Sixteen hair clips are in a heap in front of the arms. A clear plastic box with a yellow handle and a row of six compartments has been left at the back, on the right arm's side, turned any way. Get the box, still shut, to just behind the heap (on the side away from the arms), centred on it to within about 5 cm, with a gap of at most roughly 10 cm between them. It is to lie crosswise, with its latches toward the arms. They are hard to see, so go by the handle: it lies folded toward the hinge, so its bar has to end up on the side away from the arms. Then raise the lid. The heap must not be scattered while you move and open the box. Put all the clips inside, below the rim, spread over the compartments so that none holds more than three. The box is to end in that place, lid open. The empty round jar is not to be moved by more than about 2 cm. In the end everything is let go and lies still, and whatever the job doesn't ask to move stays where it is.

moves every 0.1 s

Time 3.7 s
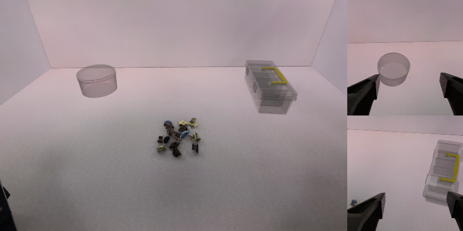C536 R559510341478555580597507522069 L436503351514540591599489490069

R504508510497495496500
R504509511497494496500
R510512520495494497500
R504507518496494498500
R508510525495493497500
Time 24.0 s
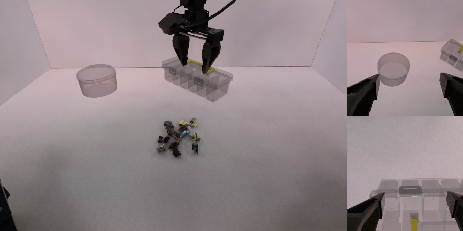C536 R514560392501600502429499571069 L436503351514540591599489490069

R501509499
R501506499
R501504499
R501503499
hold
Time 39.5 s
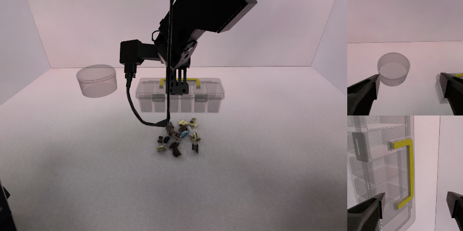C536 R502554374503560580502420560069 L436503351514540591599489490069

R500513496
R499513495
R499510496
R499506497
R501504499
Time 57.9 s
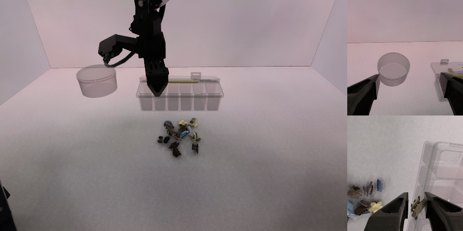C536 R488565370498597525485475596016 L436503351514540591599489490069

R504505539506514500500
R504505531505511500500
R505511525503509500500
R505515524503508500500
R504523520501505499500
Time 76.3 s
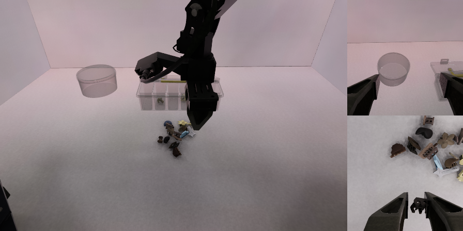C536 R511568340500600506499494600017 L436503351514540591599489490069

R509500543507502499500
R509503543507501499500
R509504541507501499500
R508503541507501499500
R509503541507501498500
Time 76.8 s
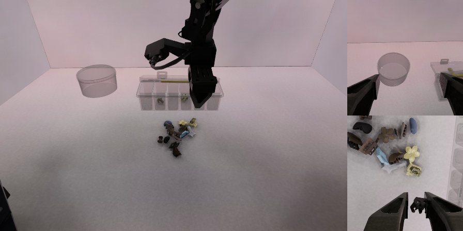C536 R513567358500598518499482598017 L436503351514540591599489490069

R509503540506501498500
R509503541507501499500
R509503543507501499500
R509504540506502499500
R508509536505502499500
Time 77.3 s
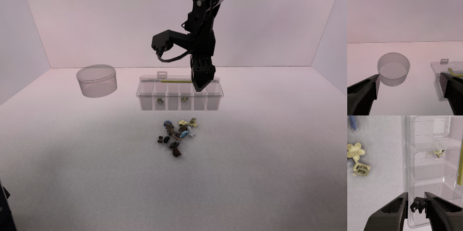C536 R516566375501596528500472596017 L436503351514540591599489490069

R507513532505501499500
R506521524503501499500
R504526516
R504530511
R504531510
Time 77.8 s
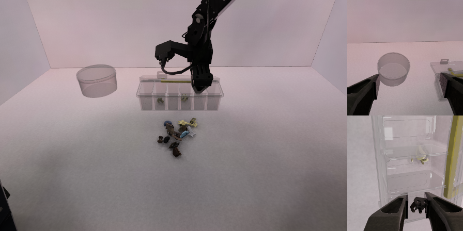C536 R516574383501595532499468595017 L436503351514540591599489490069

R504522507499502500514
R505513504499502500505
R504507503
R504505502
R504506501
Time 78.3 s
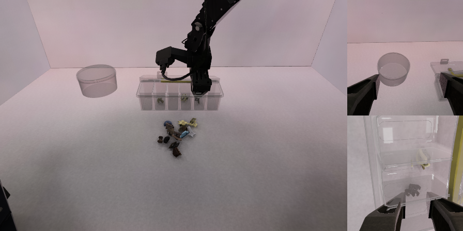C536 R516577384501595532499468595022 L436503351514540591599489490069

R505505502
R503504501
R502482493
R499461484
R491462473497500500500
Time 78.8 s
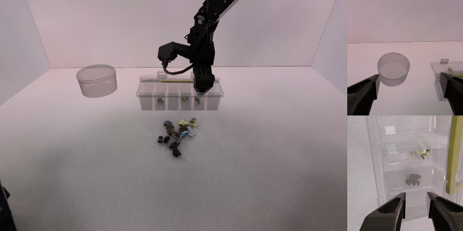C536 R518572382503595530502470595022 L436503351514540591599489490069

R480474464495499501500
R478488462493499501500
R478492462493500501508
R479494462492501501508
R479496460492501500505
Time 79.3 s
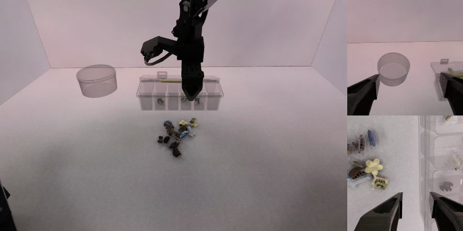C536 R509569368502598519504481598029 L436503351514540591599489490069

R478497459492501500505
R478497458492501501505
R480496461492500501500
R486495472495500501500
R488496476496500501505
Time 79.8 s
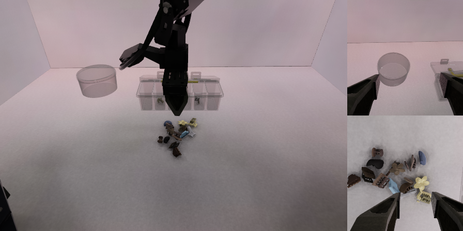C536 R501569354502600509505491599034 L436503351514540591599489490069

R489496478496500500505
R490495479496500500500
R490495481497499501500
R491496485498499501500
R493496487498499501500
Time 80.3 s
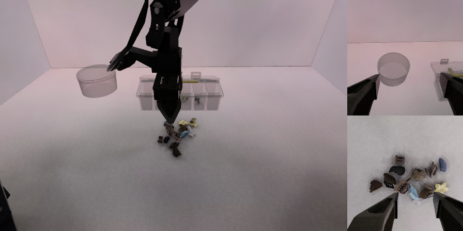C536 R498569347502600503506496600038 L436503351514540591599489490069

R494497487
R494496489498500500500
R493496488
R493496489
R494496493
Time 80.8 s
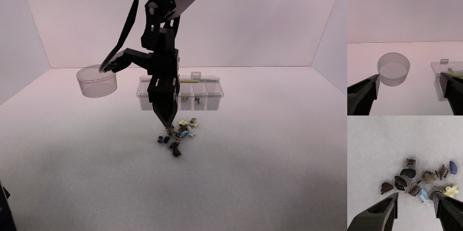C536 R496569344502600501507499600038 L436503351514540591599489490069

R496496495
R497497496
R497497497
R497497496
R497497497
R498497497
R499497499
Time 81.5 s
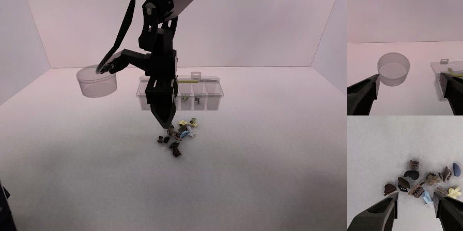C536 R495569343502600501507499600038 L436503351514540591599489490069

R500497499
R499497500
hold
hold
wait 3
R493513500
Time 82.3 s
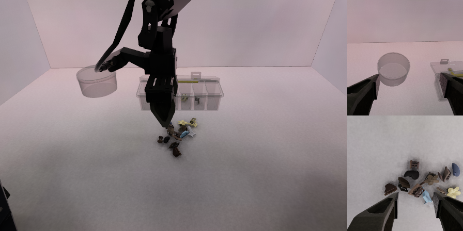C536 R495568343501600502507498600038 L436503351514540591599489490069

R486526500
R486529500
R491531500
R496533500
R498532501
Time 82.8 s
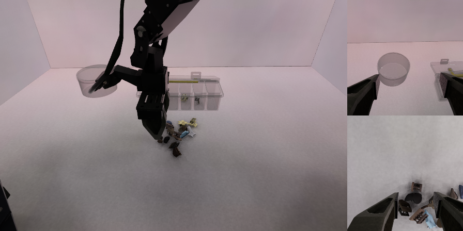C536 R490578343500600502506498600038 L436503351514540591599489490069

R499528500
R501525500
R501522499
R501517499
R501511499
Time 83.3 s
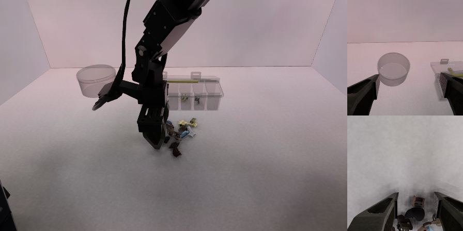C536 R490585343500600502506498600038 L436503351514540591599489490069

R501508499499500499494
R502508499499500499494
R502508499499500499488
R501507500499500499488
R502506500499500499488
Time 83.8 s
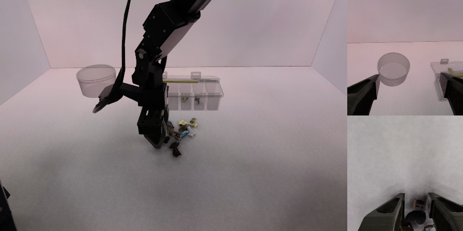C536 R490586343501600501507499600022 L436503351514540591599489490069

R501503500499500500488
R501502500499500500489
R501501501500500500491
R502501501500500500494
R502501501500500499495
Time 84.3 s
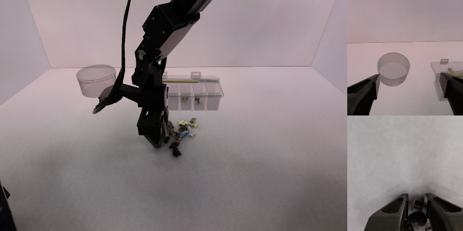C536 R490586342501600501507499600016 L436503351514540591599489490069

R501484501500500500504
R501467500
R499451502
R498444503
R497460501
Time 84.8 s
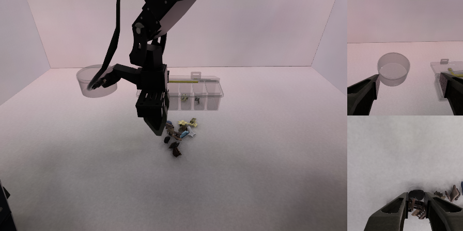C536 R491574342503600500507500600016 L436503351514540591599489490069

R497476502
R497487502
R496489503
R497489503
R496489502
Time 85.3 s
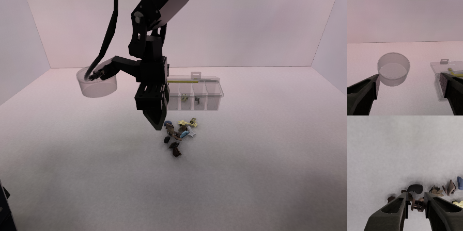C536 R491572342502600500507500600016 L436503351514540591599489490069

R497492502
R498495502
hold
hold
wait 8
R503499515503499499500
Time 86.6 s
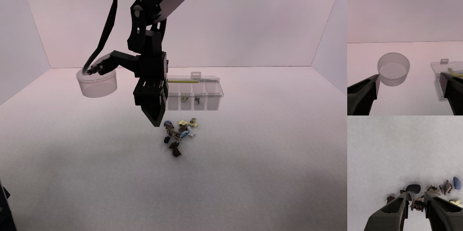C536 R490570343501600501506499600016 L436503351514540591599489490069

R506497530507499499500
R510498540509499499500
R512500542509499499500
R511502541509498498500
R511504540509498498500
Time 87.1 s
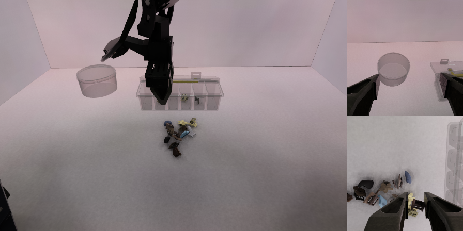C536 R493566361500599516504484599016 L436503351514540591599489490069

R510505539509498498500
R511506540509498498500
R510506540508498498500
R510511537507498498500
R510516535506499497500
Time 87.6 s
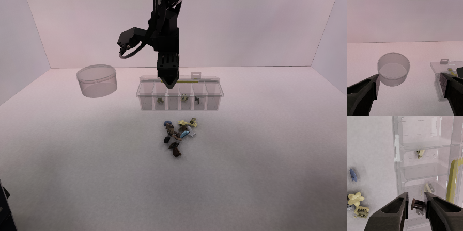C536 R497565379501596530502470596016 L436503351514540591599489490069

R507525524504499498500
R504531514
R501536508
R501536508
R502527504499501499514
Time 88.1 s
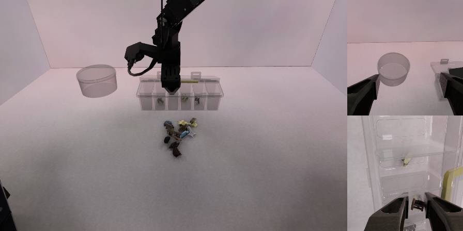C536 R498575385501595533500467595018 L436503351514540591599489490069

R502517500499501499505
R502511499
R502510498
R502510498
R502510498
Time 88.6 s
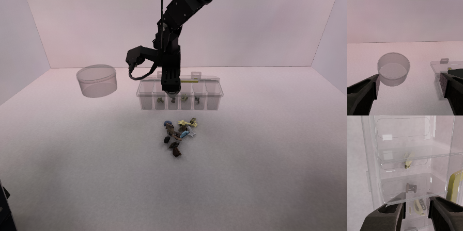C536 R498577386501595533500467595021 L436503351514540591599489490069

R502507498
R501486492
R501464487
R500461479498504500500
R498468474498506502500
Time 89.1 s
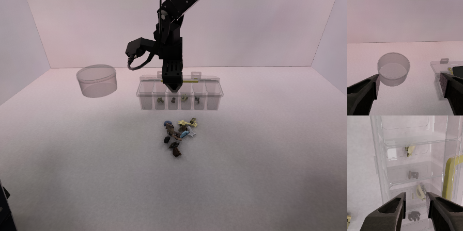C536 R500570382503595530504470595021 L436503351514540591599489490069

R498483463496510502500
R500491458495514503500
R499494466496510502500
R499494466496510503507
R502494461494513503507
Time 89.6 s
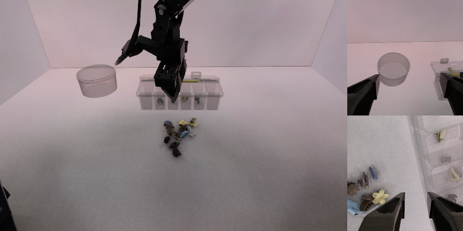C536 R500569368505597523525477594025 L436503351514540591599489490069

R501494468496510502500
R500495466496510502500
R502496461495513503500
R501496468495510502500
R501496466495510502506
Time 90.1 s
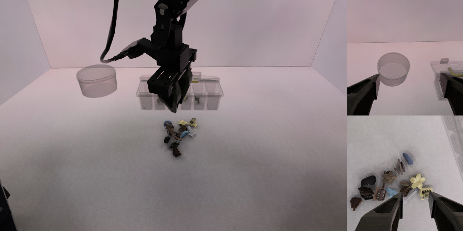C536 R501569354505599515543484589028 L436503351514540591599489490069

R503497461495513503506
R502497467496510502500
R501497468496509502500
R502498468495510502500
R503498468495510502500
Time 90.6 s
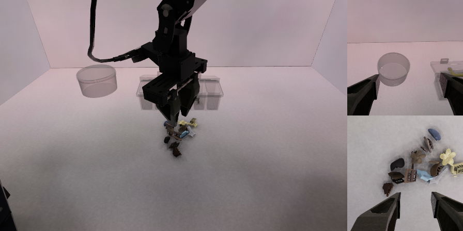C536 R502569341504600507560492580033 L436503351514540591599489490069

R501498477497505502500
R501497481498504502506
R502498481498505501506
R501498481498504501500
R501498483498503501500
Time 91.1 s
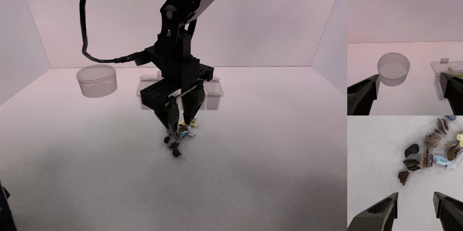C536 R502569334502600503567496574038 L436503351514540591599489490069

R501499484498503501500
R502499486498502501500
R502499486498502500500
R502499486499502500500
R502499488499502500500
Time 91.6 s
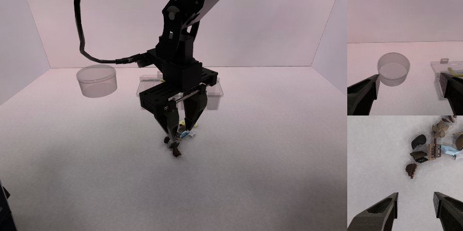C536 R502569330501600501572498570038 L436503351514540591599489490069

R501499491
R501498494
R502499494
R501498495
R502499494
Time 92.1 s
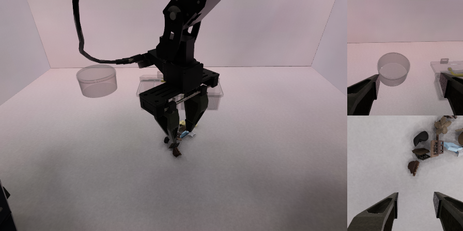C536 R502569329501600500572499569038 L436503351514540591599489490069

R500499495
R500499497
hold
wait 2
R495513505500506500500
R491527510500513500500
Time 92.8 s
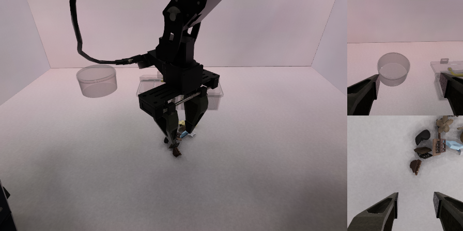C536 R501570329501600501575499566038 L436503351514540591599489490069

R491536510500511500500
R493536509500507500500
R496531507500504500500
R498527506
R500523505
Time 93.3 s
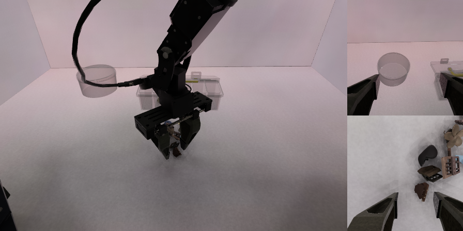C536 R499582330500600500580499560038 L436503351514540591599489490069

R500520505
R501514504
R501509505
R500505504500501499494
R501505504499501499494
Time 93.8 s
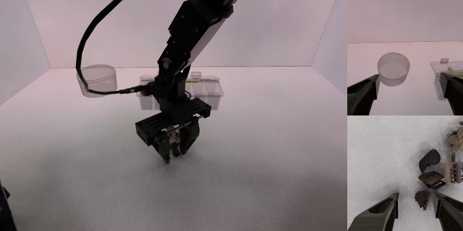C536 R499585330500600500580499560035 L436503351514540591599489490069

R500505504500500499488
R501505504500500499488
R501503503500500500488
R500502502500500500488
R500501501500500500489
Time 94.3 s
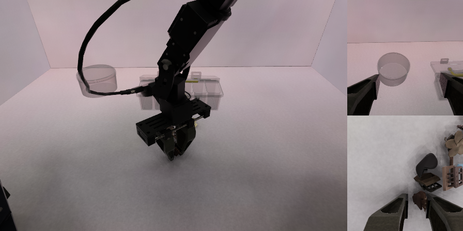C536 R499586331501600500581499559016 L436503351514540591599489490069

R501501500500500500491
R501501499499500500494
R499500500500500500495
R501484499500500500504
R500467499
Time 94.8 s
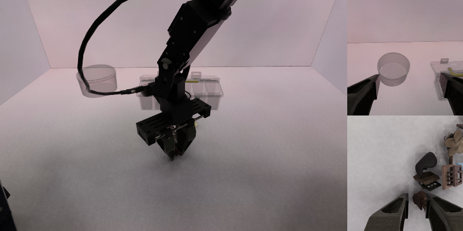C536 R499585331502600500580499559016 L436503351514540591599489490069

R500453501
R498446501
R498463501
R497479502
R496489501
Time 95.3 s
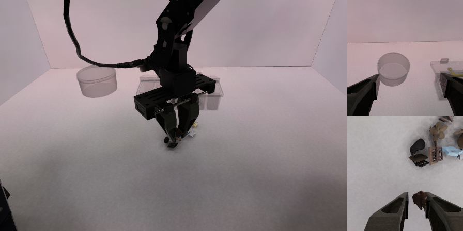C536 R500572331503600499581498559016 L436503351514540591599489490069

R496491502
R495491501
R497493501
R498497500
R498499500
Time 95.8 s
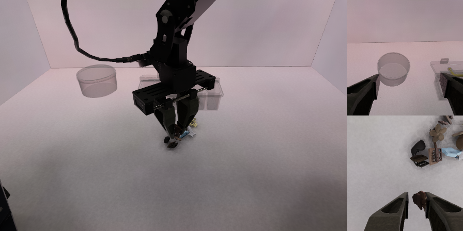C536 R499570332501600500581499559016 L436503351514540591599489490069

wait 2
R494499513502492499500
R488498527504485497500
R487500535506482496500
R489504538506482495500
R489505540505482495500
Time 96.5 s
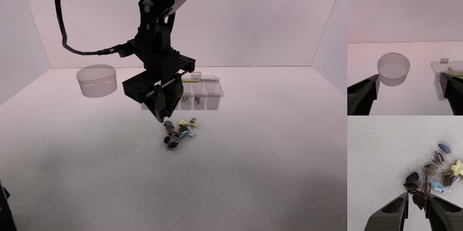C536 R493567344502600509563492577016 L436503351514540591599489490069

R489504541505482495500
R489504541506482495500
R489505540506482495500
R489505540506482495500
R489505540505483495500
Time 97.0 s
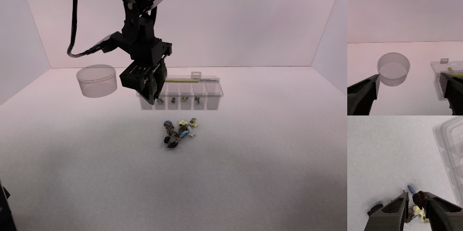C536 R486566361503598520535480591016 L436503351514540591599489490069

R489504540506483495500
R489504540506482495500
R490504540506483496500
R490504540505483496500
R493509533504488497500
